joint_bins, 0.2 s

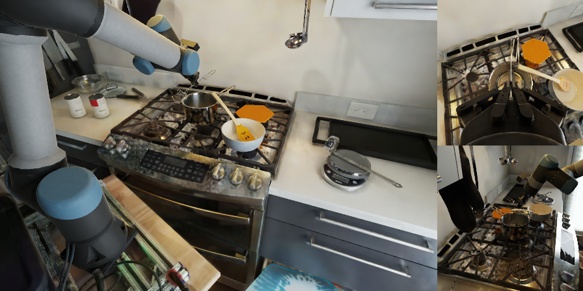R joints -187 -74 106 -152 -96 13, 665 31 244, 48 -16 -86, -35 -93 -2, 4. Camera -207 -451 635, 74 32 -60, 38 -92 -2

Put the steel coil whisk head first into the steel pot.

129 134 132 103 127 131 0
